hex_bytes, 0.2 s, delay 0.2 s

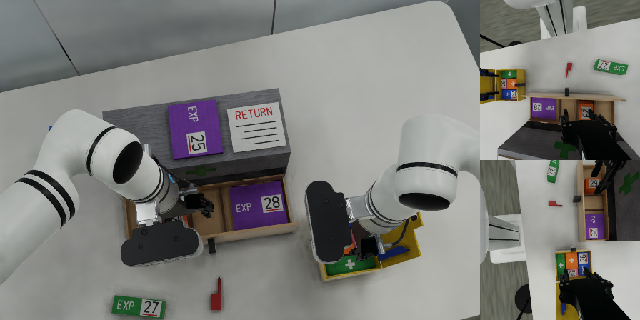R 178 813 165, -2 100 0, -16 0 99, 46. L -86 828 201, 18 98 3, -97 18 -15, 57. Camera 900, 0 94 33, 100 0 0

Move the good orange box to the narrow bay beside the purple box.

80080080080080080045A80185A8227698057FC111
